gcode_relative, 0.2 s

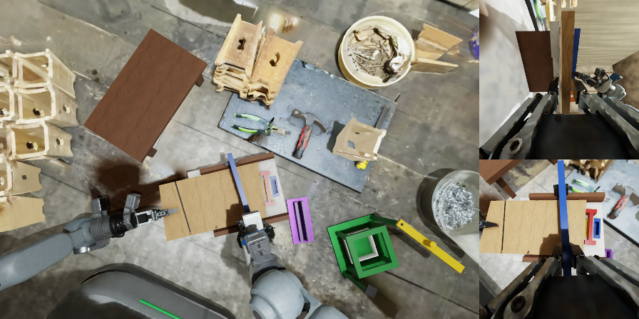R 360 -95 191, 33 30 -90, 67 -75 0, 14. L 277 109 124, 61 -79 3, -1 2 100, 22. Camera 423 -39 1003, 8 4 -100, 41 -91 0

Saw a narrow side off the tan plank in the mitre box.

T1 G91 G1 X0.1 Y-0.5 Z-0.5 A-0.1 B0.1 C0.0 S0.0
T2 G91 G1 X0.0 Y0.0 Z0.0 A0.0 B0.0 C0.0 S23.1
